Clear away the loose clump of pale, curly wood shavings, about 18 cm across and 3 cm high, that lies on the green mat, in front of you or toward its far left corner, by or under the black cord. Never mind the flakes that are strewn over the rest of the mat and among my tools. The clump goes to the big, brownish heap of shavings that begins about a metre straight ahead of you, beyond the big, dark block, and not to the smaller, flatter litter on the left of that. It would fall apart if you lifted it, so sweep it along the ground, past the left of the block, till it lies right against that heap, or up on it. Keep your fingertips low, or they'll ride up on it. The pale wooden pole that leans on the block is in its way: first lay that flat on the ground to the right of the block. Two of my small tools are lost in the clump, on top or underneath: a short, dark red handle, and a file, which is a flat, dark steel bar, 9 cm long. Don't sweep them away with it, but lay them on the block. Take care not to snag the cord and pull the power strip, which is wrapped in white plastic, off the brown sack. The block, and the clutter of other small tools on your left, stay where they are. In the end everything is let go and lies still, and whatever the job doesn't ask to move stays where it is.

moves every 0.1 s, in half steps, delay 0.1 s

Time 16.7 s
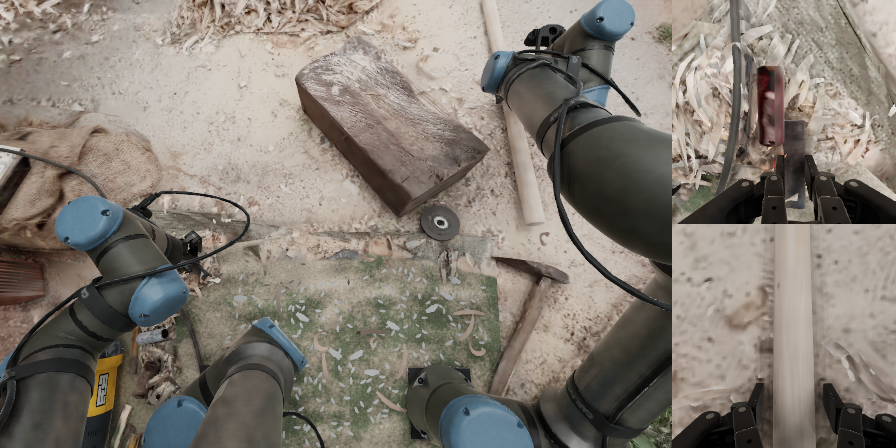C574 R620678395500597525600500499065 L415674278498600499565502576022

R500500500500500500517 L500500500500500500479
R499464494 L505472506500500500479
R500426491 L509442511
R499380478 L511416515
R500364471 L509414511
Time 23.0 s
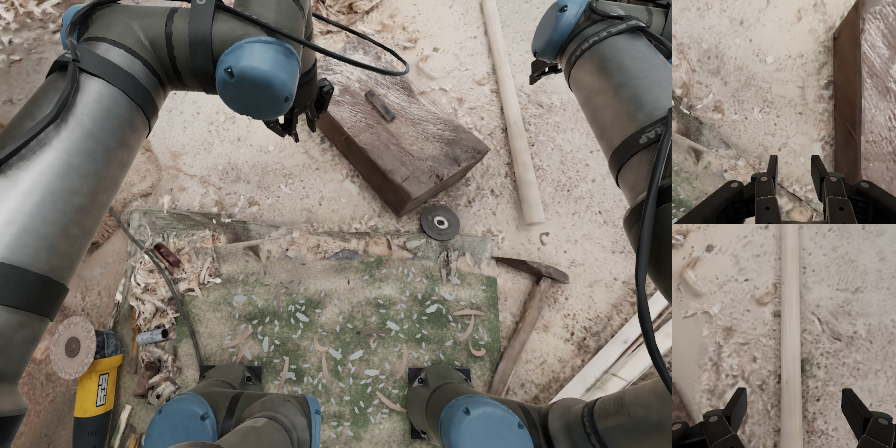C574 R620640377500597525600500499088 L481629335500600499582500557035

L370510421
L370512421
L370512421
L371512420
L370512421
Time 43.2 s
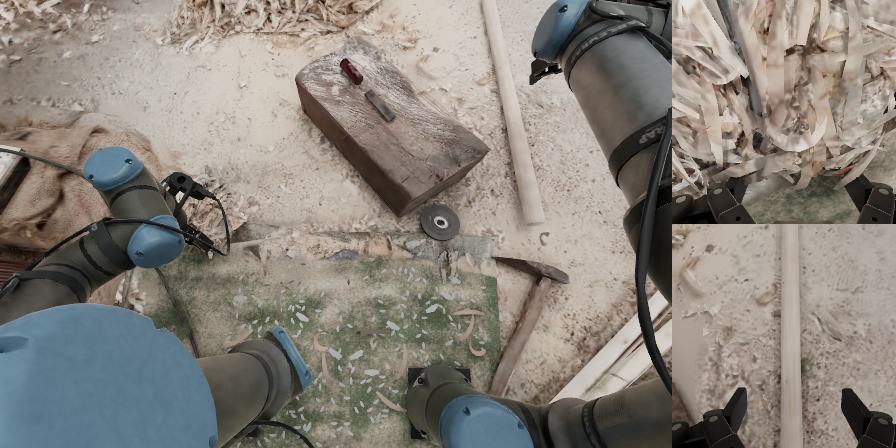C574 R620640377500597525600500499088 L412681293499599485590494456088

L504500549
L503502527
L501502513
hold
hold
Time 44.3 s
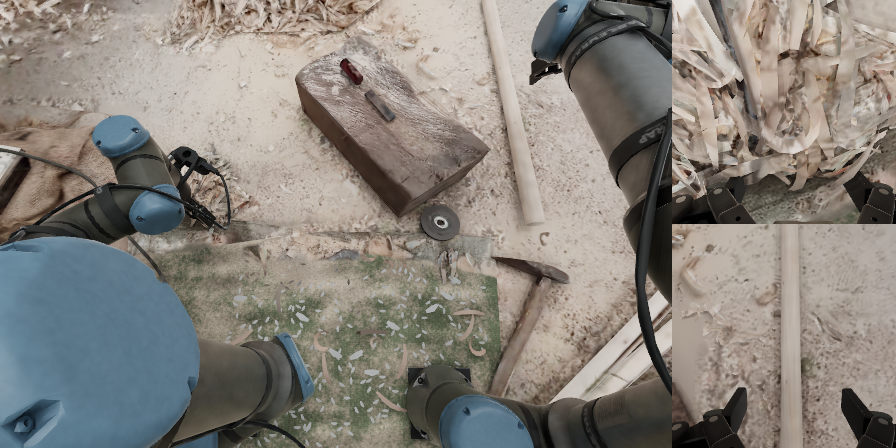C574 R620640377500597525600500499088 L411681310500599488586494450088

L503502598504514498500
L506502605504514500500
L510502614504512498500
L514502614504508498500
L518500617
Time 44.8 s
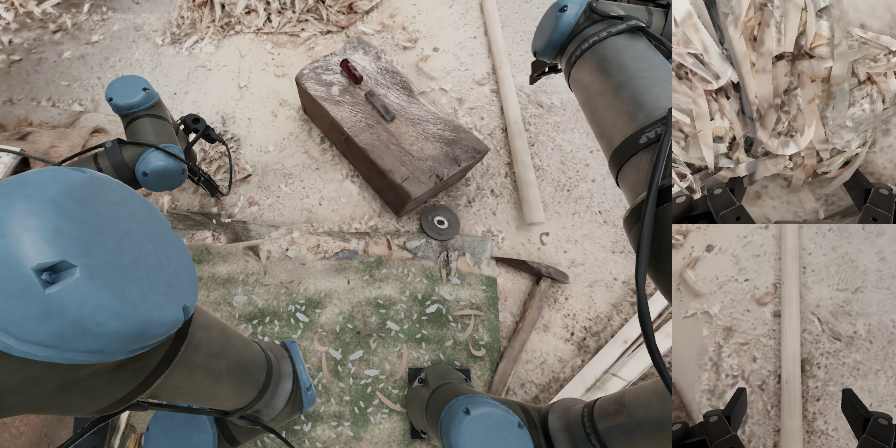C574 R620640377500597525600500499088 L412682333499600491581495441088

L521500618504502498500
L522502617503500497500
L523502615
L523502615502500495500
L522502615
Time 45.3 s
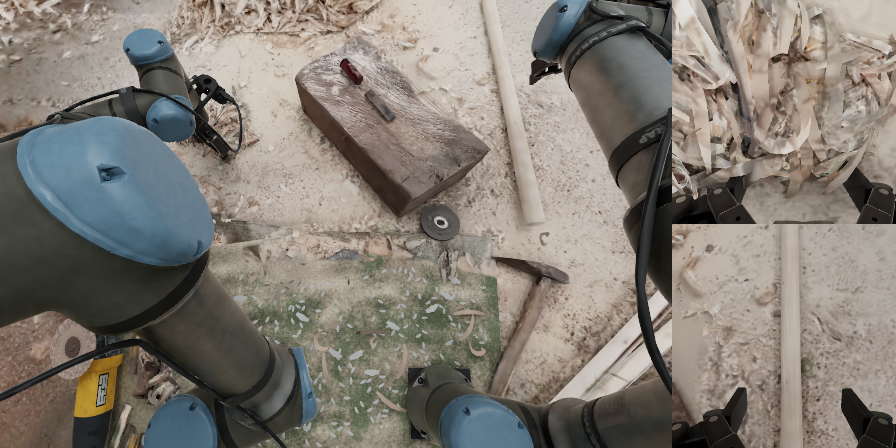C574 R620640377500597525600500499088 L417682360501600493580495440088

L522506615502500495500
L522506615
L522506615
L522506615499500498500
L522506615
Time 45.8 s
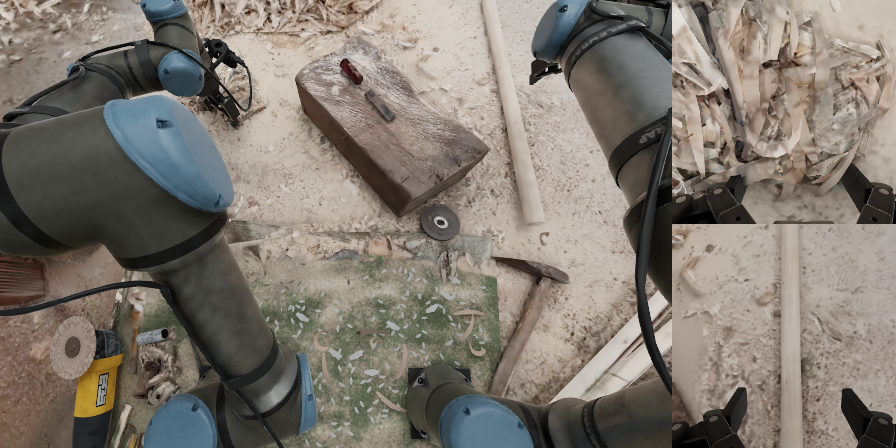C574 R620640377500597525600500499088 L421682386504600495580494440088

L523508613498500496500
L522510606
L520510598
L517508587
L516508578
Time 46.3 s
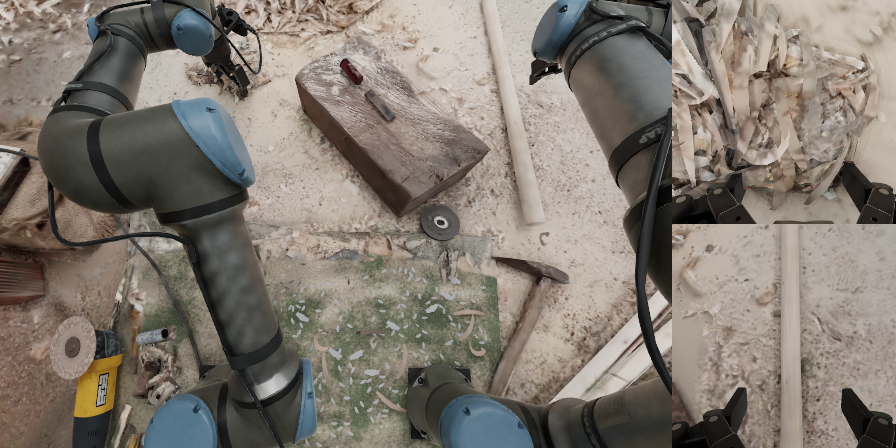C574 R620640377500597525600500499088 L426683411506600494580492440088

L512508565
L511508554
L509506540501500502500
L508506532
L505506515
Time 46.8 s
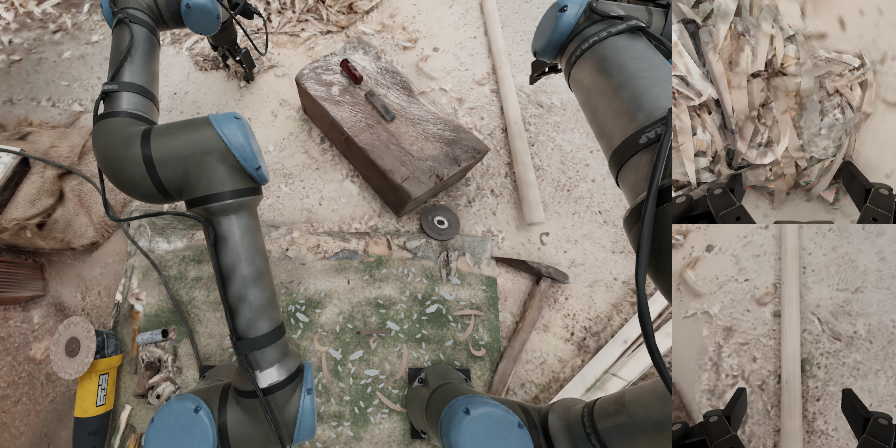C574 R620640377500597525600500499088 L428684424505600494580492440088

L505504511
L504502505
L504502505
L506502504
L506502504
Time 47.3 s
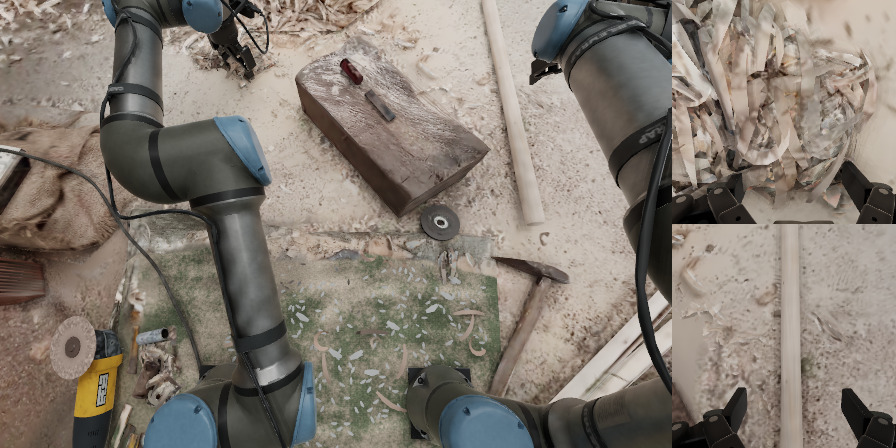C574 R620640377500597525600500499088 L428684425505600494580493441087

L505504502
L505504502
L505502502
L505502502
L505502502
L505502502
L505502502
L497478484
L491452467
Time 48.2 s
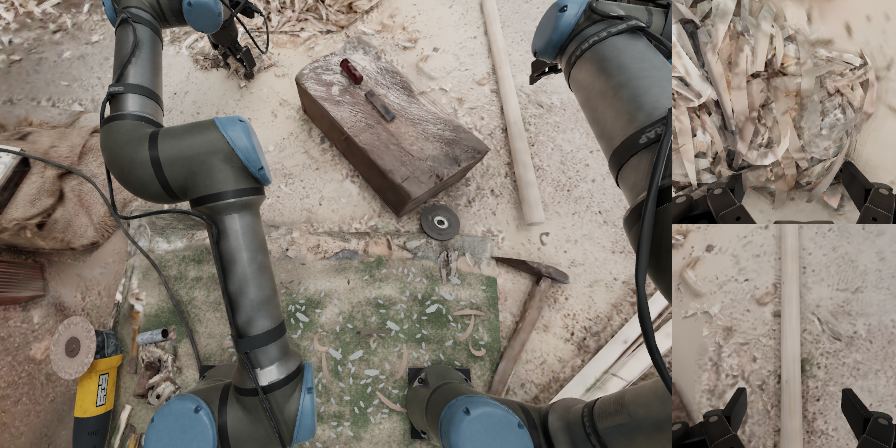C574 R620640377500597525600500499088 L428685425505600494580493441088

L483416448
L478396451
L479380448
L478372446
L478366446
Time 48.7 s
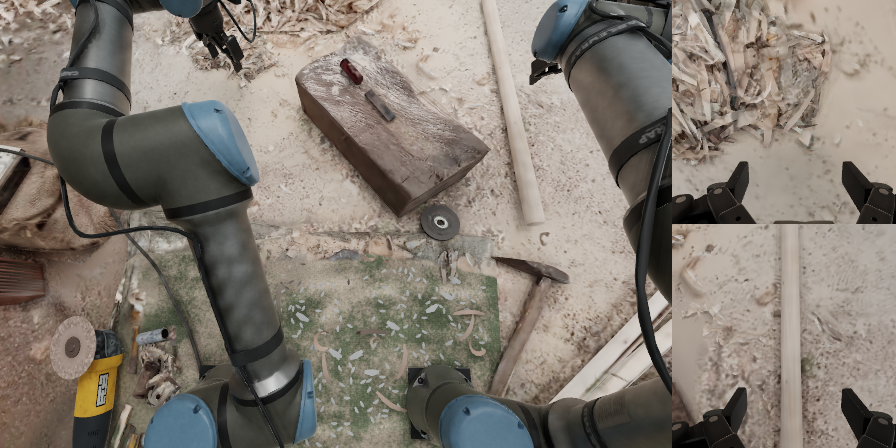C574 R620640377500597525600500499088 L425665414505600494580493440088

L479368448
L483394457
L485416467
L492458482
L497480493
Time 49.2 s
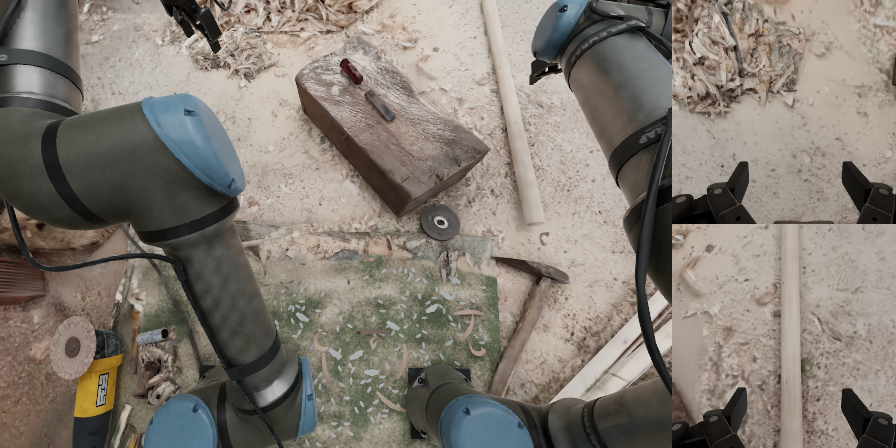C574 R620640377500597525600500499088 L421641405505600494580493440088

hold
hold
hold
hold
hold
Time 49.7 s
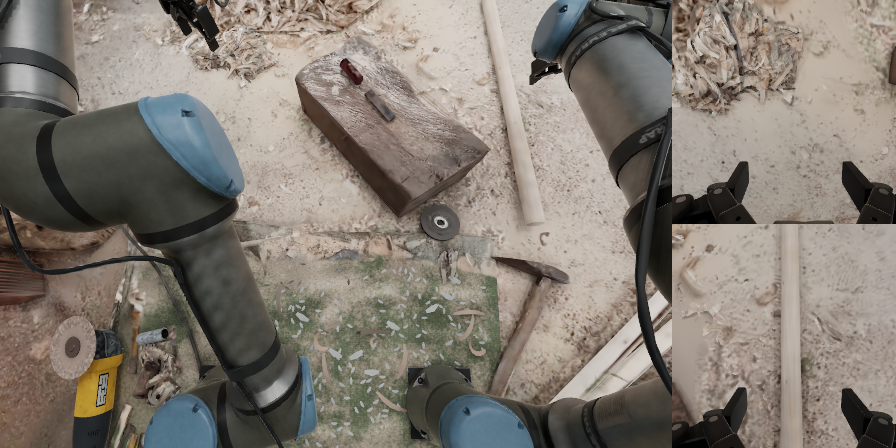C574 R620640377500597525600500499088 L421640404505600494580493440088

hold
hold
hold
hold
hold
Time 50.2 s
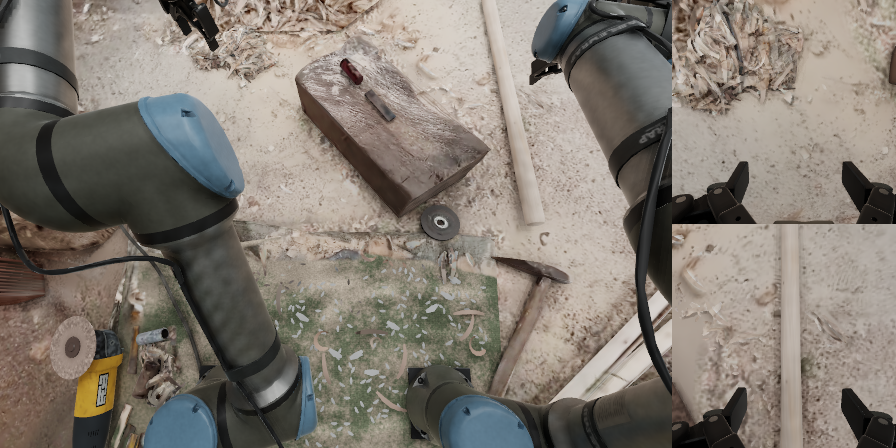C574 R620640377500597525600500499088 L421640404505600494580493440088

hold
hold
hold
hold
hold
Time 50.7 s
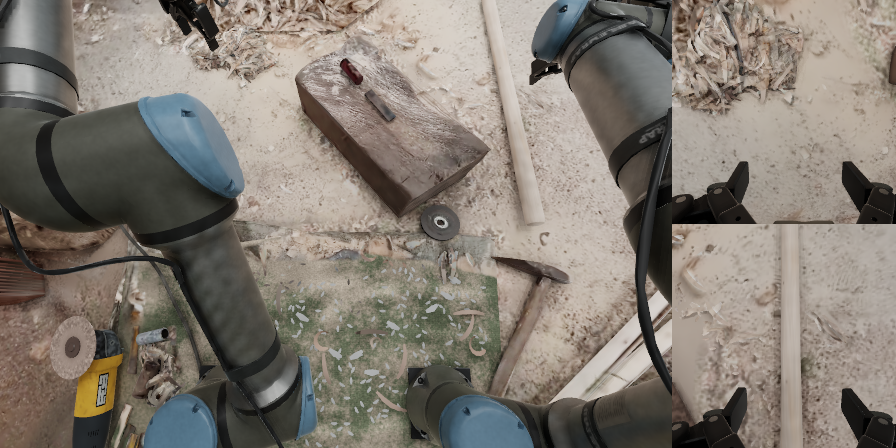C574 R620640377500597525600500499088 L421640404505600494580493440088

done
